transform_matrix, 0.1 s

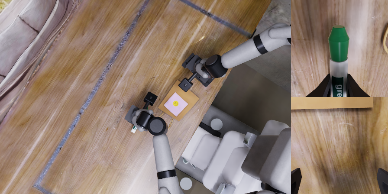R 371 -179 69, 0 0 -100, 97 -23 0, 88. L 481 108 60, -1 0 -100, -100 0 1, 18. Camera 435 149 1375, 6 -10 -99, -87 -50 0
right matrix: 0.226 0.974 0.002 0.371 0.974 -0.226 -0.001 -0.179 -0.001 0.003 -1.000 0.069; gripper: 0.088
left matrix: 0.002 -1.000 -0.009 0.481 -1.000 -0.002 0.003 0.108 -0.003 0.009 -1.000 0.060; gripper: 0.018

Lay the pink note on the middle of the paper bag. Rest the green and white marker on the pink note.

right matrix: 0.226 0.974 0.004 0.370 0.974 -0.226 -0.001 -0.187 0.000 0.004 -1.000 0.071; gripper: 0.089
left matrix: -0.013 -1.000 -0.001 0.475 -1.000 0.013 0.006 0.097 -0.006 0.001 -1.000 0.060; gripper: 0.014
